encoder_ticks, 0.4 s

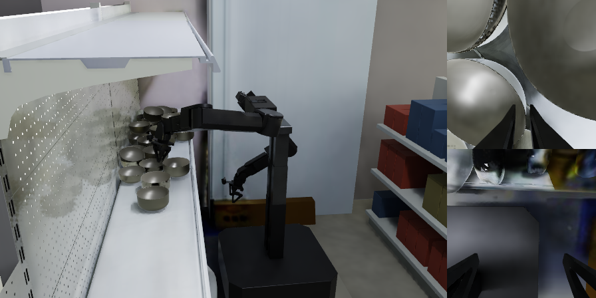R joints 40 5 -1 -99 -4 0 39, 214 -232 -362, 35 0 -94, 0 -100 1, 99. L joints 104 -25 -115 90 97 19 -69, 631 121 48, 20 8 -98, -68 -71 -20, 16. Torso joints 120. Base. Camera 564 2040 795, -12 -93 -34, -99 13 0
2499,2102,2037,918,1997,2050,2497,99,3227,1760,738,3072,3148,2260,1265,16,120,0,0,2048

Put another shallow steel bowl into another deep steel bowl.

2499,2102,2037,918,1997,2050,2497,99,3235,1756,740,3077,3154,2246,1242,0,120,0,0,2048
